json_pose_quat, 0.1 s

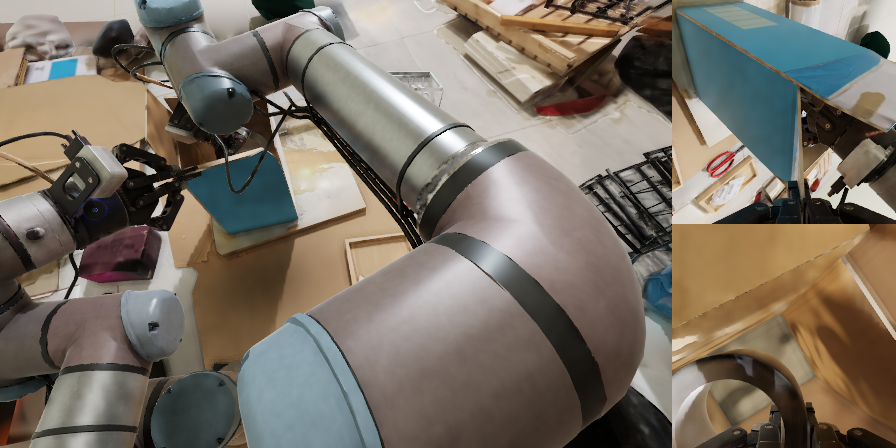R 481 268 232, 5 13 -99, 25 96 14, 20. L 335 246 365, 73 -49 -48, 65 28 70, 3. Camera 72 -1 760, 42 4 -91, 4 -100 -3
{"right": {"position": [0.481, 0.268, 0.232], "rotation": [0.015, 0.126, 0.990, 0.068], "gripper": 0.020}, "left": {"position": [0.335, 0.246, 0.365], "rotation": [0.503, 0.594, 0.622, 0.084], "gripper": 0.003}}

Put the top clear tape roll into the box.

{"right": {"position": [0.479, 0.265, 0.212], "rotation": [0.015, 0.127, 0.989, 0.068], "gripper": 0.000}, "left": {"gripper": 0.000}}
